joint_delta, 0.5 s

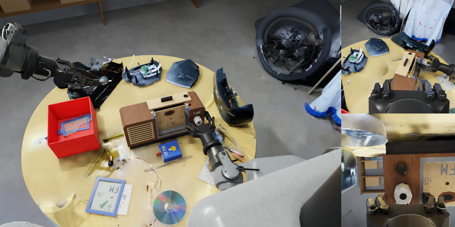R joints -41 56 -45 96 -147 -19 -69, 543 -97 118, 100 -4 -3, 4 100 0, 73. L joints -34 -34 57 -67 -48 29 78, 574 235 374, 13 -74 -66, -94 -31 16, 56. Camera -6 195 891, 58 -20 -79, -33 -94 0

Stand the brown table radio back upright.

R491499494503485493491459 L500500500500500500500501
